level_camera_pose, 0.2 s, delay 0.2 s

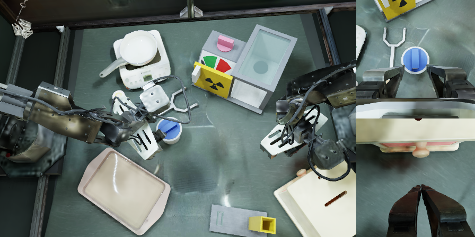R 233 660 156, 20 93 -31, -86 2 -51, 0. L -91 621 216, 44 85 29, 54 0 -84, 38. Camera 732, -6 93 36, 100 7 0
R558665289520593469414502449000 L477655304544585529554500416038

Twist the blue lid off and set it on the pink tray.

L482664307544585529555500416037
